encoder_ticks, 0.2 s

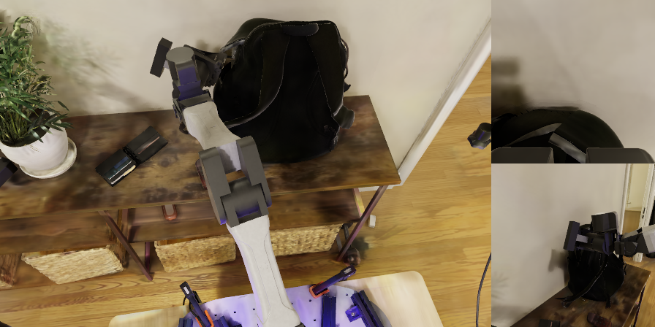R joints 12 144 120 15 33 -63, 682 22 326, 92 -35 -14, -1 -39 92, 2. Camera -70 93 999, 54 -9 -84, -16 -99 1
2189,3690,3408,2216,2422,1332,2

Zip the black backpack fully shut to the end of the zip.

2181,3686,3488,2085,2427,1507,0
